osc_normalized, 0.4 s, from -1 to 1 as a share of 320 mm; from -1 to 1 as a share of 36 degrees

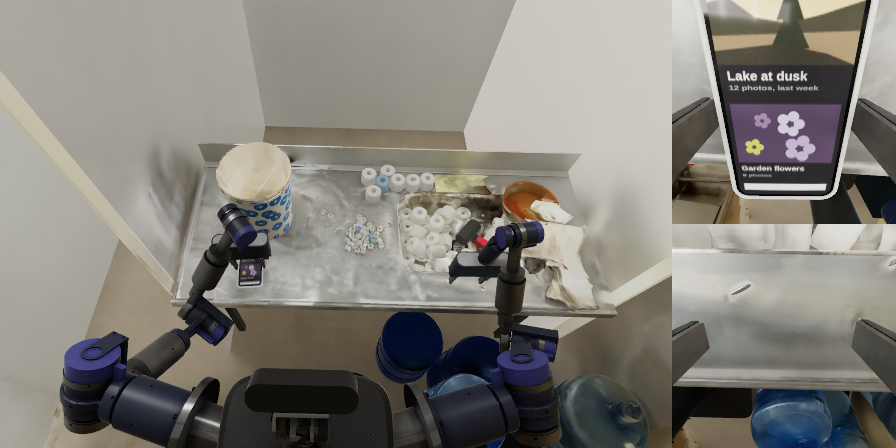R 424 -467 182, 5 2 -100, 2 -100 -1, 90. L 450 231 198, 1 -1 -100, 9 -100 1, 81. Camera -105 -38 1377, 52 0 -85, 2 -100 2

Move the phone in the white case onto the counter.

[0.000, 0.000, 0.000, 0.000, 0.000, 0.000, -0.99, 0.014, -0.087, -0.176, -0.013, 0.016, -0.040, -0.57]
